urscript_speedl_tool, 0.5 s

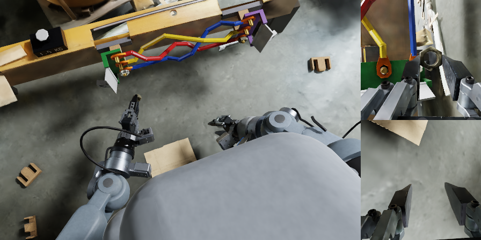R 114 1098 166, -50 85 15, -61 -47 64, 42. L -136 972 235, 15 33 93, 5 94 -34, 25. Camera 1206, 0 98 17, 100 0 0

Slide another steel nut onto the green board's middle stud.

speedl(in_tool([0.108, -0.060, 0.064, 0.53, 0.15, 0.04]), a=5) # right
rq_move(149) # right
speedl(in_tool([-0.050, -0.120, 0.044, 0.65, -0.08, 0.18]), a=5) # left
rq_move(255) # left
